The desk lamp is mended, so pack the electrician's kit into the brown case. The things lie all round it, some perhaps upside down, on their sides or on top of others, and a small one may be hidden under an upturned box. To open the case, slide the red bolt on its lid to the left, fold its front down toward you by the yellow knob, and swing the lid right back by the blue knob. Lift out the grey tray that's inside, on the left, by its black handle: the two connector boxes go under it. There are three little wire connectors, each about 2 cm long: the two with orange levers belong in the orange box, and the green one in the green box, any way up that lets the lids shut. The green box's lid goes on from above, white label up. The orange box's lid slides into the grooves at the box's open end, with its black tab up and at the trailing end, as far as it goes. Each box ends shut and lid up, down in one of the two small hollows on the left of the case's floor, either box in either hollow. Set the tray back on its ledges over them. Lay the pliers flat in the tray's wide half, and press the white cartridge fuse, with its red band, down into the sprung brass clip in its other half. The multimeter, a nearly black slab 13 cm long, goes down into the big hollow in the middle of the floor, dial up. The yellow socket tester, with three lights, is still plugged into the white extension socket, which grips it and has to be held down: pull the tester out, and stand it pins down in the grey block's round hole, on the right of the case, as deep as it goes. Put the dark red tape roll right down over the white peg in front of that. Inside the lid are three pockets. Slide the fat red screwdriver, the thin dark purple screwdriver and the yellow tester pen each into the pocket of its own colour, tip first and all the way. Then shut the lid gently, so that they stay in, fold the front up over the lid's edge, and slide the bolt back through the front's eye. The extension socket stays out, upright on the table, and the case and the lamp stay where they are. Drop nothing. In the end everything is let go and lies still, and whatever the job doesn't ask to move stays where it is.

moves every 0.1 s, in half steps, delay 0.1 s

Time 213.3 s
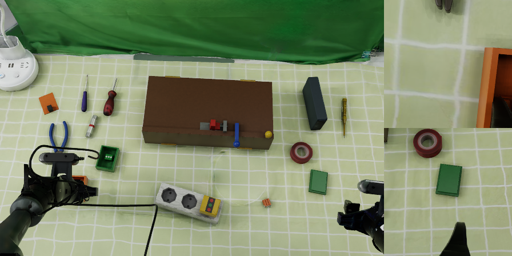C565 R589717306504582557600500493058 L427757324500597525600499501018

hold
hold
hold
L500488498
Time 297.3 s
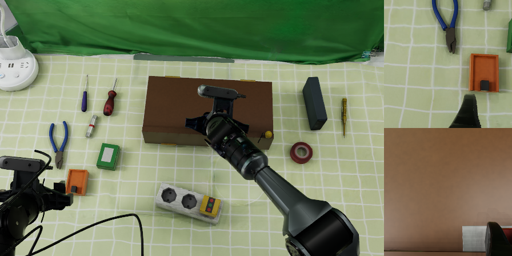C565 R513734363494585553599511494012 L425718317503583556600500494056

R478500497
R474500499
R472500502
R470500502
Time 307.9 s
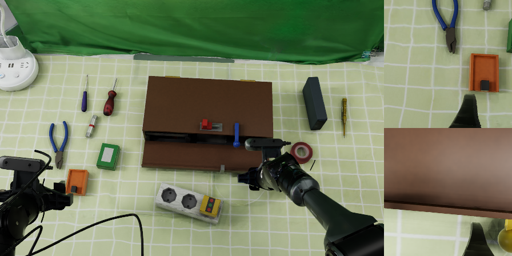C565 R545758332499598520600501503037 L424718317503583556600500494056

R500480498
R500462496
R500450492
R499442490
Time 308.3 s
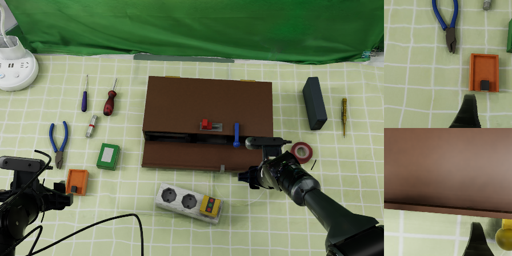C565 R546754332499598521600500503037 L424718317503583556600500494056

R499460490
R500476492
R498488494
R496492496
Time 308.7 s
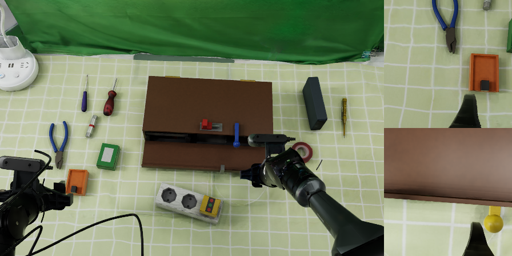C565 R546750332500598520600499502037 L424718317503583556600500494056

R496492496
R496492496
R498492496
R498494498
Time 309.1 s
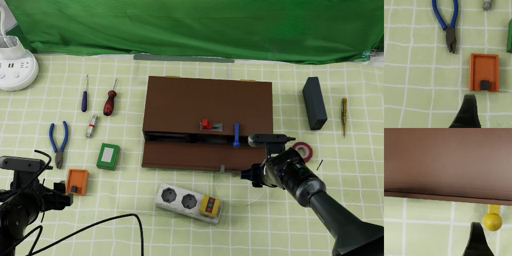C565 R546750331500598520600499502037 L424718317503583556600500494056

hold
hold
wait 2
R486484509506498502500
R473468520514496501500
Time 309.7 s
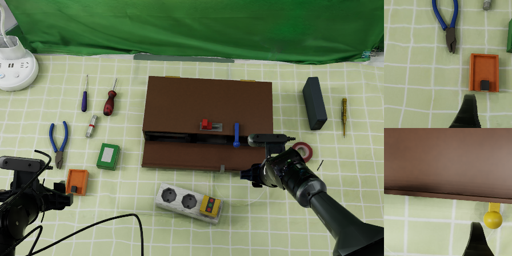C565 R546749331500598521600500503037 L424718317503583556600500494056

R452444535524496503500
R440426545532496502500
R437422550536496502500
R441424549536496502500
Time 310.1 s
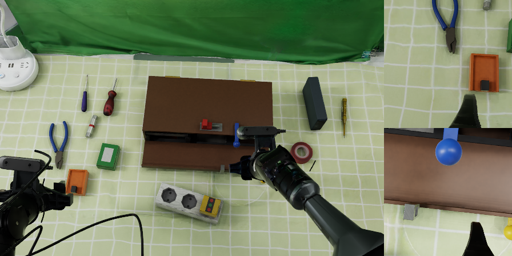C565 R537740336497595532600501506037 L424718317503583556600500494056

R450436543530498502500
R460446536526498503500
R475468525516498501500
R489484515510500499500
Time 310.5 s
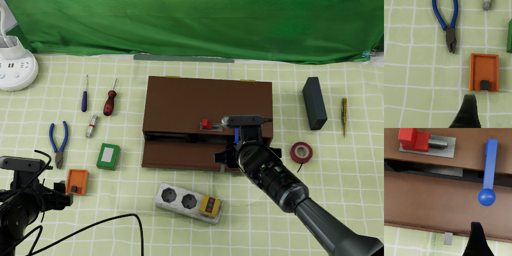C565 R529730343496588547600500508037 L424718317503583556600500494056

R497494510
R500498508
R500500506
R498500506
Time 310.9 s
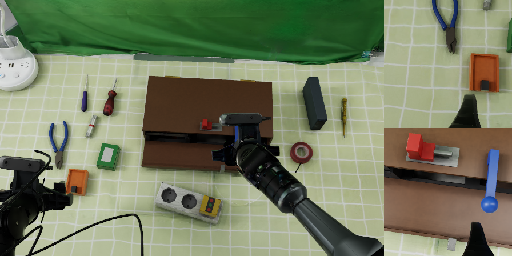C565 R529729343496588548600500508037 L424718317503583556600500494056

R498500506
R498500504
hold
hold
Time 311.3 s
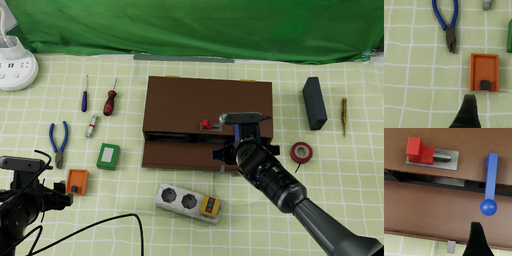C565 R529729344496587549600500508037 L424718317503583556600500494056

hold
hold
R499520510
R497536518
R495544524
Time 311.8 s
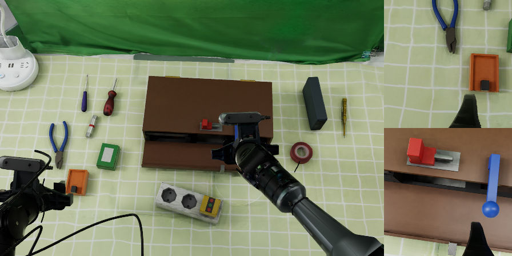C565 R528731345496587549600500509037 L424718317503583556600500494056

R497542524
R501536524
R503534524
R505520518
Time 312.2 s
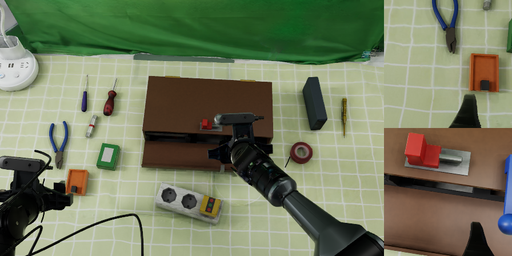C565 R526738348496587549600500509037 L424718317503583556600500494056

R507510510
R506500506
R506498504
R506498504500502502495
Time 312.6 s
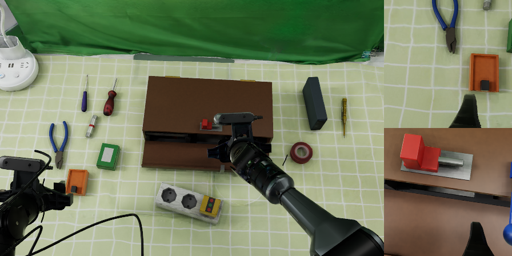C565 R526740349496587549600500509037 L424718317503583556600500494056

R506500504500502502495
R504500502500500500492
R502500500500500500492
R502500498500500500492
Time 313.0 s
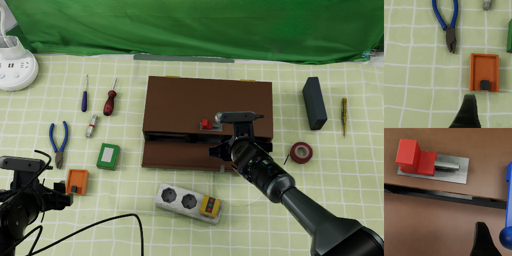C565 R527740350496587550600500509028 L424718317503583556600500494056

R502500498498500500492
R502502498498500500492
R500500498500500500492
R496500498500500500492
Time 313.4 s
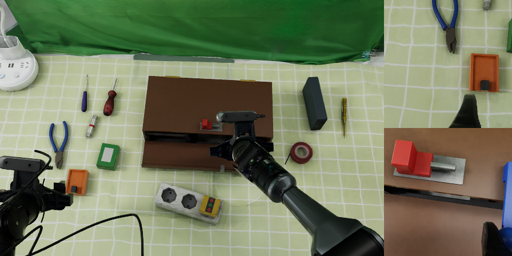C565 R528740350496587549600500508017 L424718317503583556600500494056

R496500496500500500493
R498500498500500500495
R500500498500500500506
R500474502508498502500
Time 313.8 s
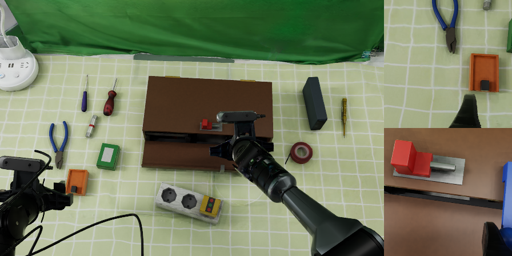C565 R528740350496587549600500508017 L424718317503583556600500494056

R500448506518498501500
R501418514526496503500
R501392522534496504500
R502382536538496504500
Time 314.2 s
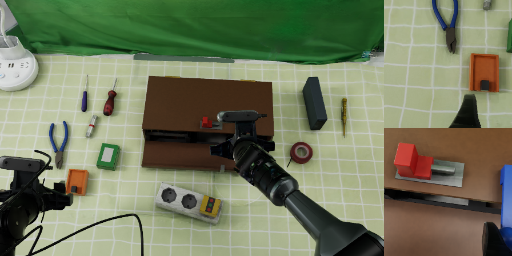C565 R528735351495583555600500509017 L424718317503583556600500494056

R503380546542496506500
R501380558544494506500
R502374570546494507500
R503376584546494507500
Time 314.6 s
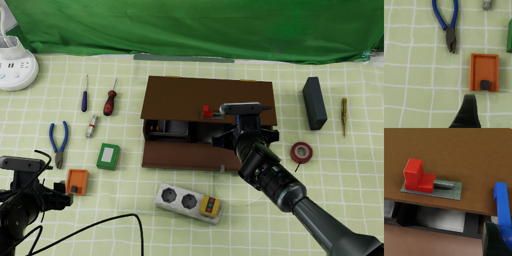C565 R528722355494573568599499510017 L424718317503583556600500494056

R501380594549492509500
R501392598542492508500
R501410598532492506500
R503430594524494503500
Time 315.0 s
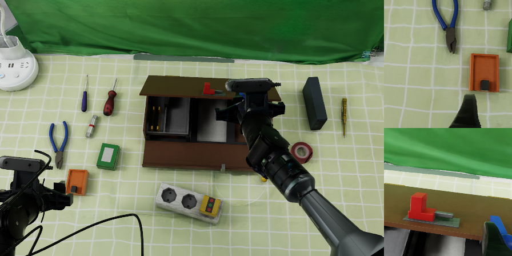C565 R528703371489555583599501512017 L424718317503583556600500494056

R503446592520494501500
R502464568514494499500
R502474570512494499500
R502478578512494499500
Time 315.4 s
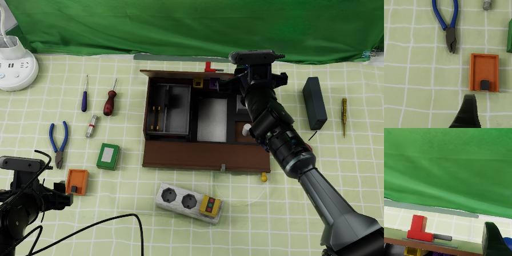C565 R529697382487548587599501514017 L424718317503583556600500494056

R504482566510496499500
R504490568510496499500
R504494578512496499500
R503498562510496499500
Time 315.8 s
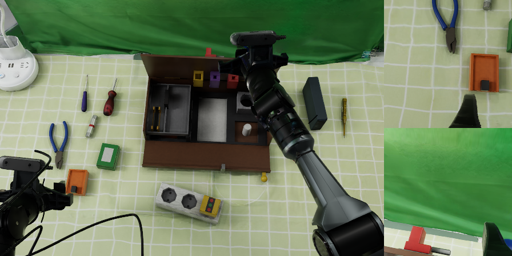C565 R529694393486543589599501515017 L424718317503583556600500494056

R503504560510496499500
R504508566508496500500
R504512570510496499500
R504516564508496500500
